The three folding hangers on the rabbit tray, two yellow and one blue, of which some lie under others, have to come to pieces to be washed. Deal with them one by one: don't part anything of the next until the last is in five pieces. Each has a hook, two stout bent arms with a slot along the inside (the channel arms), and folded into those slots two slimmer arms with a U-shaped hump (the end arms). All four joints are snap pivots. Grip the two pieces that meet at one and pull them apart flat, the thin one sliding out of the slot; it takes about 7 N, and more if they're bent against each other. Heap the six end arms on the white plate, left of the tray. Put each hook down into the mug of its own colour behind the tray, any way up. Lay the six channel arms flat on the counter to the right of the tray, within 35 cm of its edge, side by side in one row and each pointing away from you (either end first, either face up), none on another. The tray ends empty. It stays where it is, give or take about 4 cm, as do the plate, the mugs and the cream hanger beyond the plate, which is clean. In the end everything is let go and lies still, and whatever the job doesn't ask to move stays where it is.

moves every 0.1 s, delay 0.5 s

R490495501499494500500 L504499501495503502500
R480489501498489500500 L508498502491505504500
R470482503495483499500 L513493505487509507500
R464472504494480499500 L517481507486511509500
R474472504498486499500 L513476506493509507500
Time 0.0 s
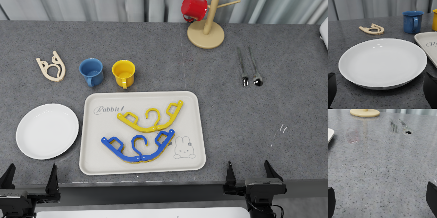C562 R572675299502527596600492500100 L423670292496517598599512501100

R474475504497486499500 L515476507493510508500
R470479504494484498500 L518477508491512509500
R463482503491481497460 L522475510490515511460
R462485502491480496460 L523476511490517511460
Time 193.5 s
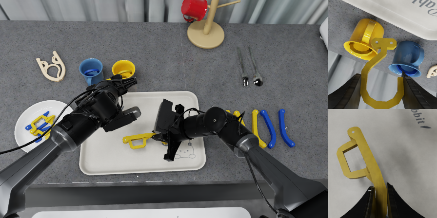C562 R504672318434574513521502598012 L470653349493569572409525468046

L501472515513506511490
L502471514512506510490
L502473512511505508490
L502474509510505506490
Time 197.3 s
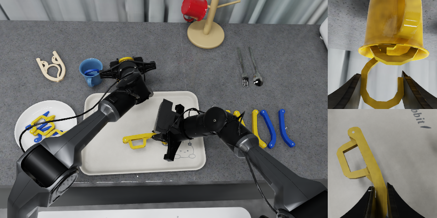C562 R504672318434574513521502598012 L479662376483556581403504477046

L493503498
L493500499
L493500499
L493500499
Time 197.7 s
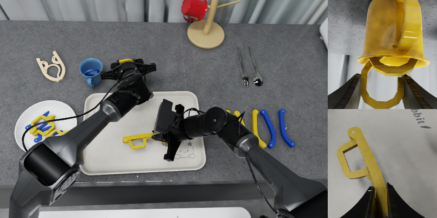C562 R504672318434574513521502598012 L479665376483557580403502477046

L494499499
L495498499
L497498499
L498498499
hold
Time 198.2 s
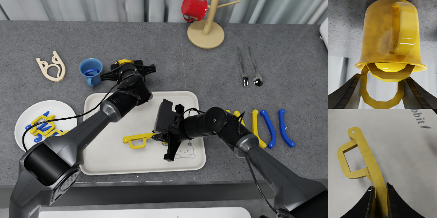C562 R504672318434574513521502598012 L479666376482558580403501477046

hold
hold
hold
hold
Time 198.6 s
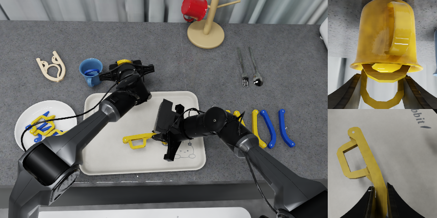C562 R504672318434574513521502598012 L478666376481558579403501476046

L500500500500500500514
L500500500500500500511
L500500500500500500509
hold
hold
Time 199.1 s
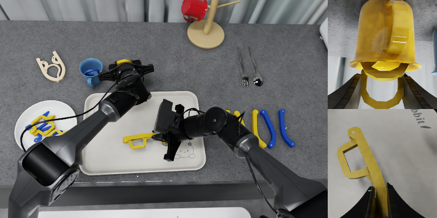C562 R504672318434574513521502598012 L478665376481558579403501476046

hold
hold
hold
L501489495501501499500
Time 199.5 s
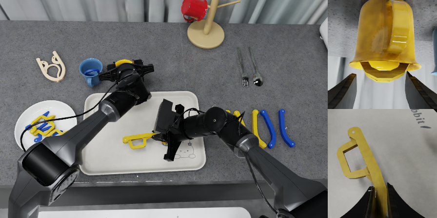C562 R504672318434574513521502598012 L477665376481558579403501476056

L503478489502501498500
L504471480501501492500
L504469474499501486500
L506482471495500482500
L507495473492499480500
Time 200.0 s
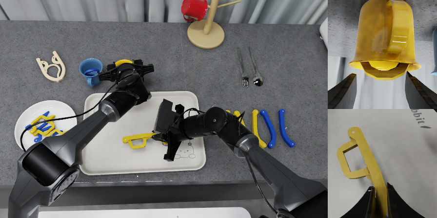C562 R504672318434574513521502598012 L477665376481558579403501476056

L507505475490498479500
L507509476489498478500
L507509478489497477464
L508508479490496476464
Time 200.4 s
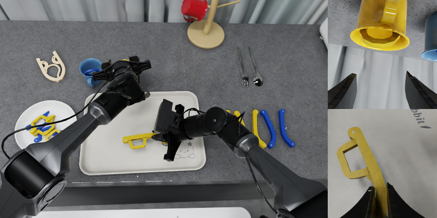C562 R504672318434574513521502598012 L476655370485559580404511474056

L510508478490495476478
L511508478489495476500
L513509479488495476500
L514509479488494476500
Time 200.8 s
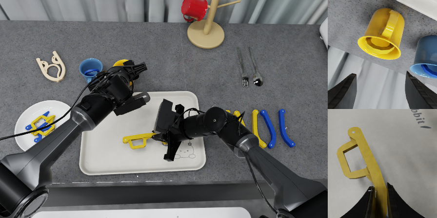C562 R504672318434574513521502598012 L476654360496569572410528468049

L515508479488493477500
L516508479488492477500
L516507479487491476500
L517507479487490476500
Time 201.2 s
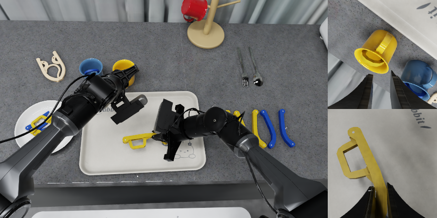C562 R504672318434574513521502598012 L475655351507576564421543457021

L517506479486490476500
L518505479486489477500
L518505479485489477500
L518505479485489477500
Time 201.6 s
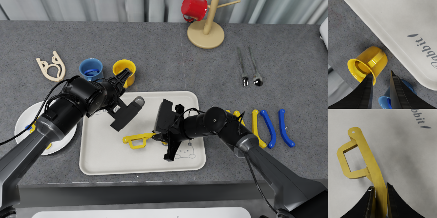C562 R504672318434574513521502598012 L476656343517581556435552444021

L518505478484488476500
L518505479483488476500
L518505480483488476500
L518505480483488476500
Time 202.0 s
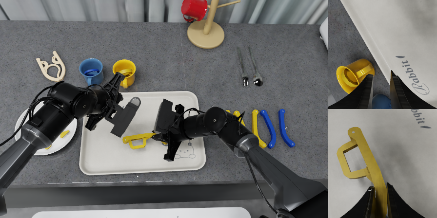C562 R504672318434574513521502598012 L477656335528583548453556431021

L518506480483487476500
L518507481483486476500
L518508483482486476500
L517508484482485476500
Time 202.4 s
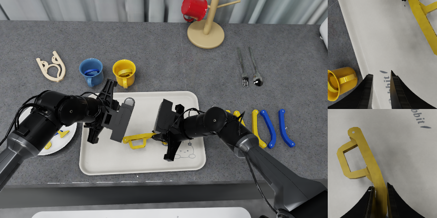C562 R504672318434574513521502598012 L478656327539583541473552419021

L516508484481485477500
L515508485481484477500
L516509486481485478500
L516510488481486478500
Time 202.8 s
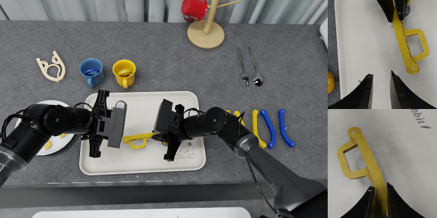C562 R504672318434574513521502598012 L479657318549580534492543410021

L515507495485489483500
L517508500487492487500
L519509503488494490500
L520511503487495491500
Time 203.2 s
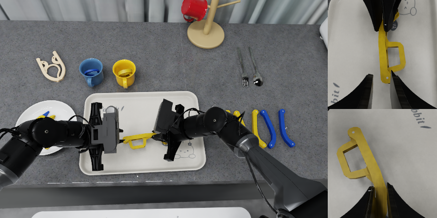C562 R504672318434574513521502598012 L480659310559575530511530405021

L519511503487496491500
L519512503488496492500
L520512502488497493500
L520513503488498494500
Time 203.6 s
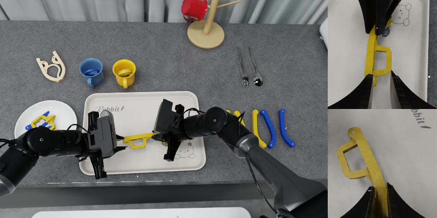C562 R504672318434574513521502598012 L482661307565571529521519404021

L520513503488498494500
L518509504490497493500
L517505504491497493500
L516504504492497493500
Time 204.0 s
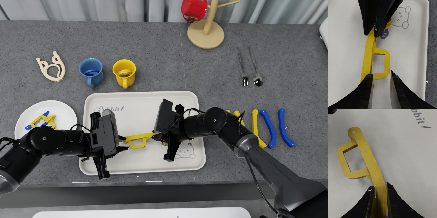C562 R504672318434574513521502598012 L483662307566570527523515404021

L516504504492497493500
L515504504492497493500
L515504504492497493500
L513501504493497494500
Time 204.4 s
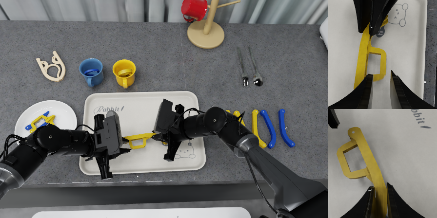C562 R504672318434574513521502598012 L485665306566572524522512403021

L510498502496498495500
L507496501497498496500
L504497500498499497500
L501499499
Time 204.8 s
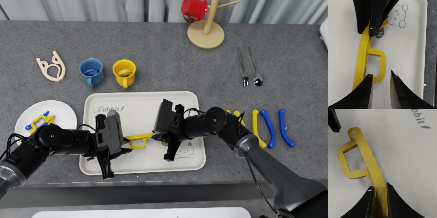C562 R504672318434574513521502598012 L486666307566572522523509403021

L500499499
hold
hold
hold
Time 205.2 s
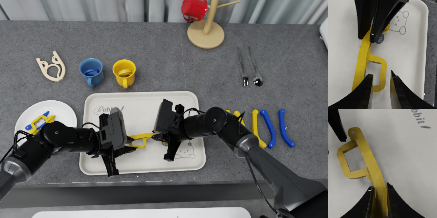C562 R504672318434574513521502598012 L488666308569570521525504403021

L502506500499502502500
L506511500498504504500
L508513501497505504500
L509513499497505504500
L509511498497504503500
L509510497497504502500
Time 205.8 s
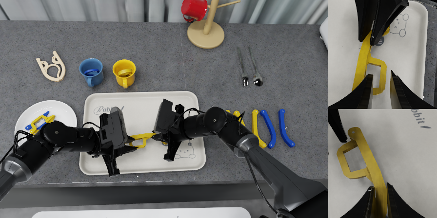C562 R504672318434574513521502598012 L489666308569569521526503403021

L506506497498503501500
L503503497
L501500497
L501499496
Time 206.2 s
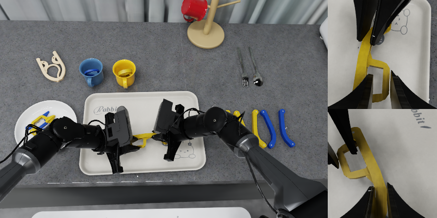C562 R504672318434574513521502598012 L491670309568572517523501403021

L501498496500502500479
L501498496500502500479
L501498498500501500493
L501499499500501500493
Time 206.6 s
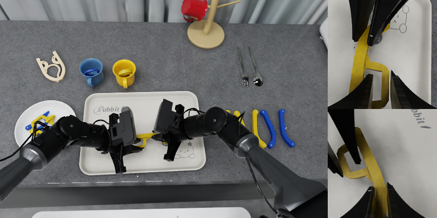C562 R504672318434574513521502598012 L492672309567573514521499402021

L501498499500501500493
R503500505501502500490 L499501496499501501493
R506499511502505499490 L497503494498501501493
R509499517504507499490 L496505492496500502493
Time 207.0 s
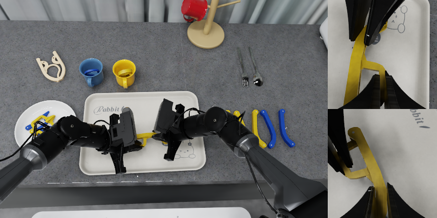C562 R504672318434574513522502598012 L493672309567573513520499402007

R512499521505508499490 L495507491495500502493
R515498526506510498490 L493509488494500503493
R519498532507512498490 L492511486493500503493
R524498530507518498490 L483510488494498502493
R526497526506522498490 L476507491495497502493
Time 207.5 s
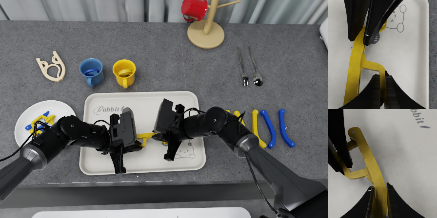C562 R504672318434574513522502598012 L493672309567573513520499402007

R526497512503523499490 L466502499499493501493
R528496505502524499490 L461499505502491500493
R530496504502526500490 L457499506503489499493
R531496505502527500490 L456499506504488499493
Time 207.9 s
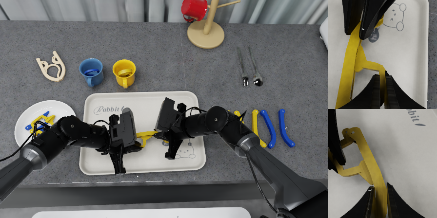C562 R506672321435574517526500596012 L492673307566574511520497402007

R530496505502527500490 L457498505504487499493
R530495506503527499490 L458498506504487499493
R529495506504527500490 L459498506504487499493
R529493508506526501490 L459499506503486499493
